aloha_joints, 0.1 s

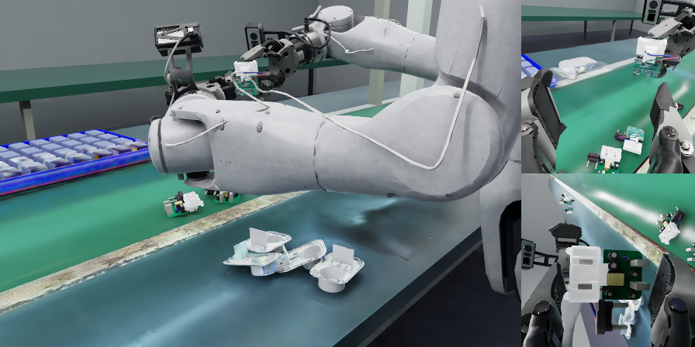R joints -46 -97 91 -67 -31 1 78, 551 26 247, 26 91 -33, 19 -39 -90, 75. L joints 81 -82 -100 -84 74 -56 10, 492 191 257, 71 -68 22, -71 -70 13, 78. Camera -154 734 355, 65 -69 -31, -73 -69 0
[1.410, -1.424, -1.742, -1.471, 1.293, -0.983, 0.180, 0.65, -0.799, -1.690, 1.596, -1.164, -0.540, 0.013, 1.369, 0.62]

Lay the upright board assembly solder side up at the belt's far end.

[1.341, -1.388, -1.645, -1.341, 1.398, -0.977, 0.414, 0.61, -0.759, -1.685, 1.581, -1.108, -0.452, 0.064, 1.354, 0.47]
